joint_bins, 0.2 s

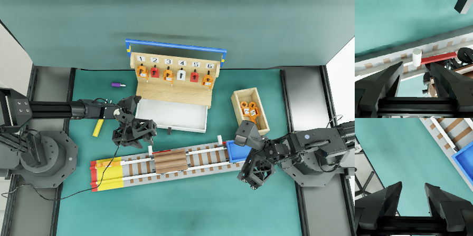R joints 11 -29 41 7 48 42, -76 -179 202, -18 43 -88, 78 -49 -40, 32. L joints 22 1 42 -43 38 -41, 41 121 69, -29 -41 -87, 14 -91 38, 37. Camera -198 26 1035, 33 -2 -94, -1 -100 1

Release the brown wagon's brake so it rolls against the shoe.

128 128 128 128 128 128 117 128 129 128 127 127 129 144
